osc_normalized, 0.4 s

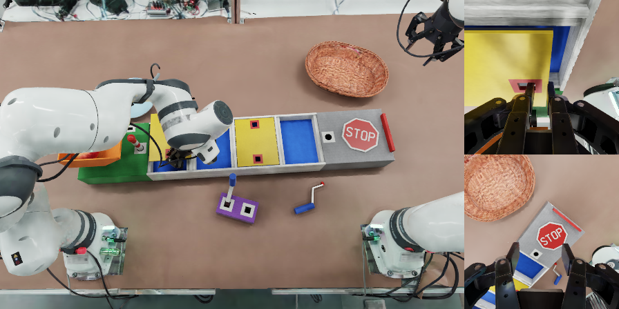R 446 -504 390, -1 0 -100, -76 -65 1, 57. L 244 246 130, -4 58 -81, -100 -6 1, 15. Camera -80 9 1036, 34 2 -94, -1 -100 -2

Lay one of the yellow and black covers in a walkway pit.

[0.000, 0.000, 0.000, 0.000, 0.000, 0.000, -0.36, -0.062, 0.013, -0.064, 0.000, 0.000, 0.000, 1.00]
